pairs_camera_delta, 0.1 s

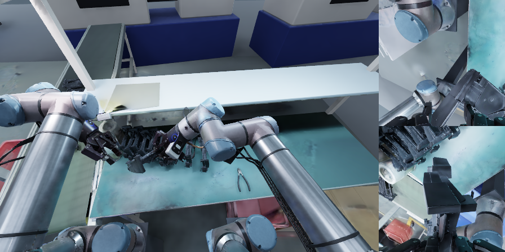R -137 116 612, -71 57 41, 57 81 -14, 17. L -274 115 565, 64 72 27, 3 -37 93, 49. Camera 926, 0 -64 -77

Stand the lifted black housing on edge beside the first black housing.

R: position x=+60 y=-16 z=+14 rotation rx=-7.2 ry=+14.6 rz=+16.9 grip=-17 | L: position x=-2 y=-7 z=+20 rotation rx=-13.2 ry=-17.9 rz=-8.1 grip=-1
